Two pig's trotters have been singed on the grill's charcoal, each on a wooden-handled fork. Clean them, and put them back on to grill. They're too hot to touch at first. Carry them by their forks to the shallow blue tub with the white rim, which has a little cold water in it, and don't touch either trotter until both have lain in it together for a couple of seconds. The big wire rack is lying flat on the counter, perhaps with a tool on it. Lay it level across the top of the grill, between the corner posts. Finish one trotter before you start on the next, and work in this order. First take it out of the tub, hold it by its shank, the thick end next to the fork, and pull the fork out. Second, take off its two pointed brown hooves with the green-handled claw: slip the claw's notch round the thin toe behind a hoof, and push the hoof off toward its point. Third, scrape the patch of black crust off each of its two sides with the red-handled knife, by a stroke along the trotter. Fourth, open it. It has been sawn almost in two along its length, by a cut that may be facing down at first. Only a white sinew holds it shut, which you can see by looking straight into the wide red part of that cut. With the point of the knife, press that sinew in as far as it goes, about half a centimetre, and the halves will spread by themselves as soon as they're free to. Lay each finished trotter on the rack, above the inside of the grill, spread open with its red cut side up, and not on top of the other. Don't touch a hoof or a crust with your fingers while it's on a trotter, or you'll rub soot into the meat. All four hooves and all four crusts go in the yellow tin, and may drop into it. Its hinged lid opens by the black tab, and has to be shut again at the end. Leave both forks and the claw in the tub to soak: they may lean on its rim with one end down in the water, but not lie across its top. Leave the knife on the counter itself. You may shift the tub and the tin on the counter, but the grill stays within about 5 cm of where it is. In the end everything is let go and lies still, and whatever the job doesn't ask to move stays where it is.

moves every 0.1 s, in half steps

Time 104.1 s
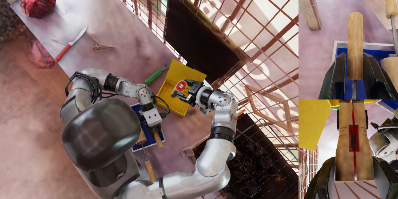C575 R526673307440564549437501422042e537629244 L509706268527549417406496467018e451678317

L497508495
L497506495
L496506496
L496504496
L496504496
L496504496
L496504496
L496504496
L496504496
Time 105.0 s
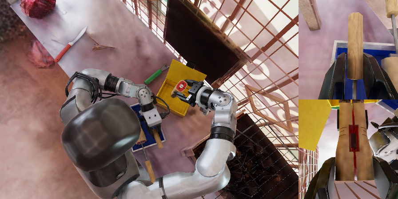C575 R526673307440564549437501422042e537629244 L509706268527549417406496467018e451679317

L497504497
L497502497
hold
hold
hold
L499500499501502501516
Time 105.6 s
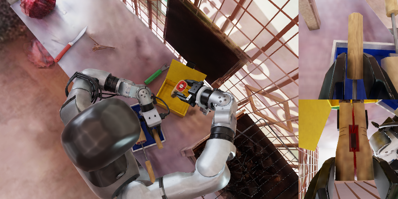C575 R526673307440564549437501422042e537629244 L509706268526549417406496467019e451679317

L499500499501502501516
L500498497500502500513
L504494498
L504494498
L504494501
L504494501
L498472520500498497500
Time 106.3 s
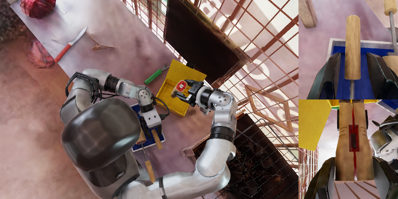C575 R526673307440564549437501422042e537629244 L508707267525550417405494468032e451679317

L494448540
L494442558498484496508
L499448564497474495508
L504462571497462497505
L510468573498458496500
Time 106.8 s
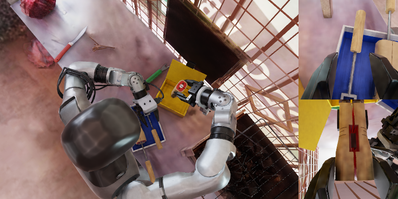C575 R526673307440564549437501422042e537629244 L505700281537551423412492453040e442671320

L511474574498454496500
L510476576500454494500
L511476574502454494500
L513478576505454494500
L513482573505454494500e467490489
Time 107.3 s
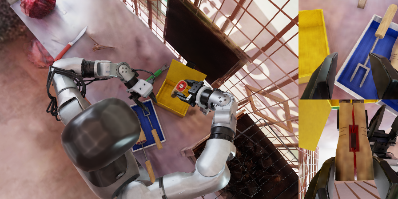C575 R526673307440564549437501422042e537629244 L505699297560553440434492426040e432666320

L511484574505452494500e471494488
L513486573507452495500
L513486573508452497500
L510490567505452497500
L507494565505452497500
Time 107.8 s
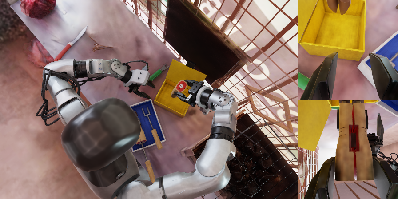C575 R526673307440564549437501422042e537629244 L506699310575555464461494408040e426665317

L508494560505454497500
L509492556504454496500
L510494549504452496500
L508496545504452496500
L509496541503452497500
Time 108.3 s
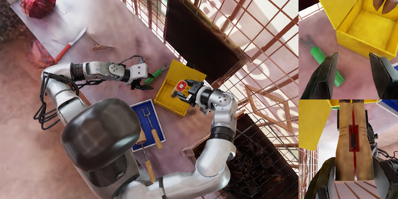C575 R526673307440564549437501422042e537629244 L506701320583556493495496400040e424667314

L508498539503452497500
L509500538501454499500
L509500538504454498500
L508504534503454500500e525546484
L507504531503454500500e530550481
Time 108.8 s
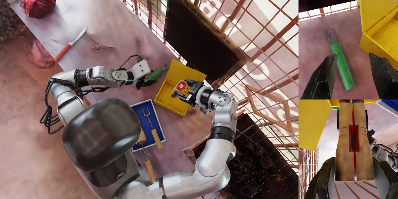C575 R526673307440564549437501422042e537629244 L508702328579555526533497406040e427675311

L505500521503470500500
L503498521504472501500
L502500518503472500500
L508500518501472499500
L507502519503472500500
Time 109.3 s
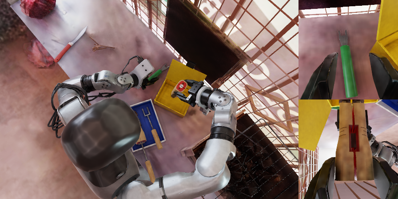C575 R526673307440564549437501422042e537629244 L509703332571555544553499415040e433682309

L505504521501470501500
L504504520501470501500
L501502517501478501500
L501500511503488500500
L500496506
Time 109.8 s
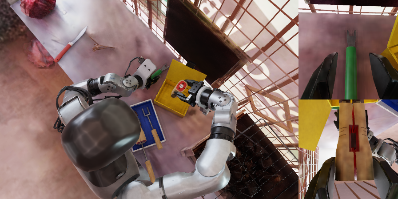C575 R526673307440564549437501422042e537629244 L510705334563556553565500424040e438686307

L503492505
L502492507
L503492505
L503492505
L503492505
L503492505
L503492505
L503492505
L503492505
L503492505
L502494504
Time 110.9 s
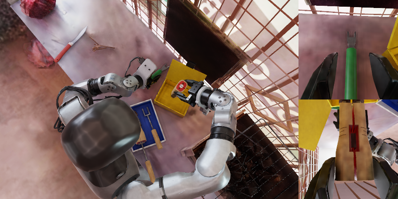C575 R526673307440564549437501422042e537629244 L510704334563555554565500424040e438686307

L500496503
hold
hold
L506514508500502500500
L512528513499504501500
L512530513
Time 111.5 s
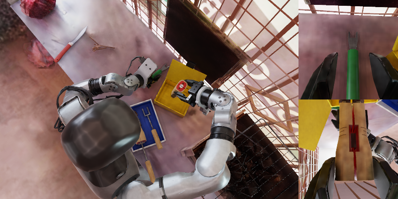C575 R526673307440564549437501422042e537629244 L511707336563556554565500424040e438686307

L510528509
L509526508
L509524508
L506514505
L506512502
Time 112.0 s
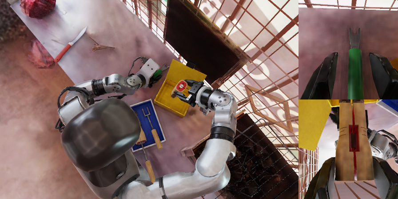C575 R526673307440564549437501422042e537629244 L512712338563556554565500424040e439687306

L506512502
L506516502
L507514504
L506512502
L504508501
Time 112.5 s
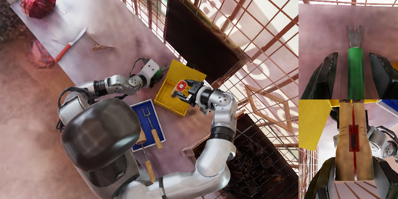C575 R526673307440564549437501422042e537629244 L513715338563556554565500424040e440687306

hold
L503500500500502500460
L501500499500502500460
L501500499500502500475
L501500499500500500484
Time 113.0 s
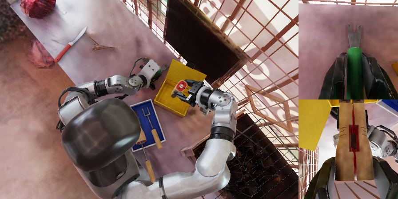C575 R526673307440564549437501422042e537629244 L513715338563556554565500424018e440687306

L500500500500500500484
L500500500500500500484
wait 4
L496468499500506500490
L490436496501512499490
L481434488501526499490
L475454483503538497490
L469472481501544499490
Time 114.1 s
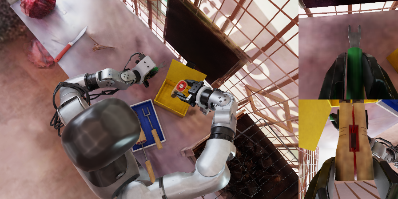C575 R526673307440564549437501422042e537629244 L509707337570556544551503414018e433681310

L472470480501544496490
L479464481501544496490
L481462483501546496490
L485460487501546499490
L487460488501544499490
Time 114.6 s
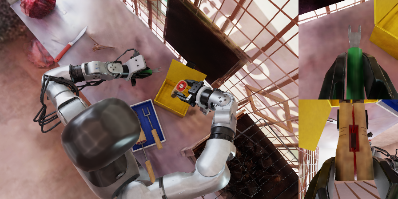C575 R526673307440564549437501422042e537629244 L503702332581557516519502402018e424669313

L491464492501542501490
L493468493501542501490
L500472494501542501490
L505476494501544499490
L512480492500544500490
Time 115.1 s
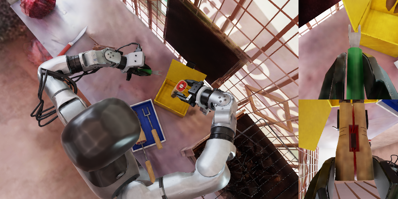C575 R526673307440564549437501422042e537629244 L504695329582557489485502401018e425662317

L513488488500542503490
L518490486500542506490
L516494485499542507490
L519496485498542509490
L518500486498540509490
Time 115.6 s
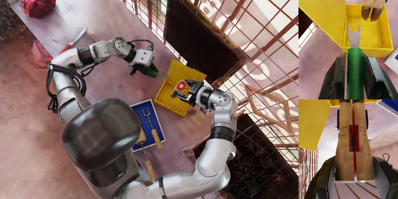C575 R526673307440564549437501422042e537629244 L509691325574557464455502411018e433662322

L509502492499526507490
L507506495500516506490
L508500494500510503490
L515494495500510500490
L514494496499508501490
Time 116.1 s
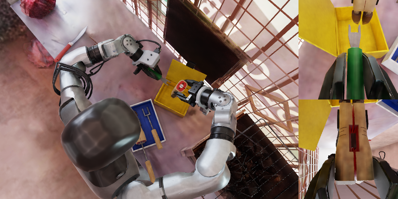C575 R526673307440564549437501422042e537629244 L513692322565560452441500420018e440663324

L514496496499506501490
L512496495500506500490
L511494497500506500490
L507494501
L504494504
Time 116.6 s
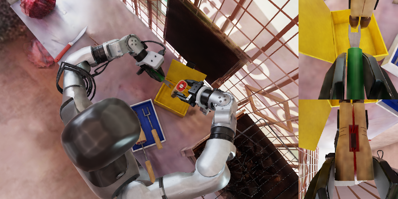C575 R526673307440564549437501422042e537629244 L515692321561560449437499423018e444664324

L503494505
L503492505
L503490505
L503490505
L503490505
L503490505
L503490505
L502492504
L502494504
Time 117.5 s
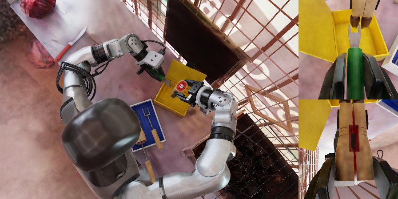C575 R526673307440564549437501422042e537629244 L515692321562560449437499423018e444664324

L501496501
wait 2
L505496494501500501490
L512494487
L517496481503500503490
L521502476
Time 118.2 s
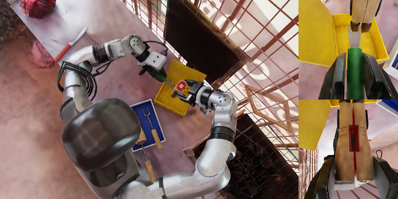C575 R526673307440564549437500422042e537629244 L517690319561561450437500422018e445664325

L524504476
L524506476
L517500481
R493498502 L512496484
L504504496
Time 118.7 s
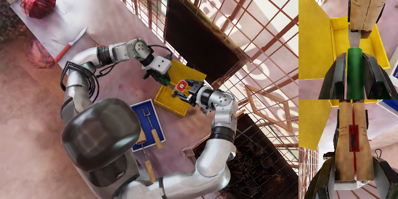C575 R526673307441564549437501422042e537629244 L520692316560562450437499422018e448665325

L504514496
L503522497
L500528500
L499530501
L499532501
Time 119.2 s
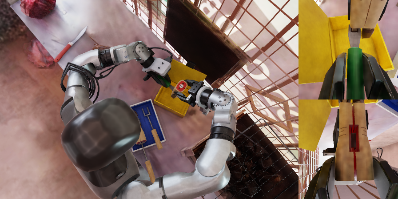C575 R526673307441564549437500422042e537629244 L520695316561561450436500423018e448666324

L482522514
L470506524
L474498523
L478486510
L476478500
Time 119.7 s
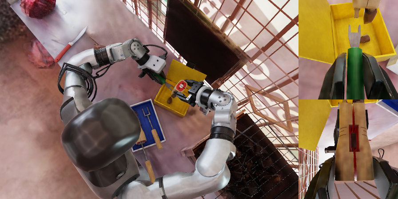C575 R526673307440564549437501422042e537629244 L516697320561562451437500422018e445666324

L472466486
L476458473
L486468477
L496484486
L500496494
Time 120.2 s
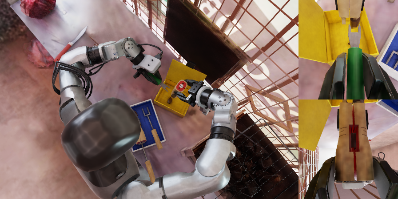C575 R526673307440564549437501422042e537629244 L512691317561562450437500423018e440662324

hold
hold
hold
hold
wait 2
L505504491
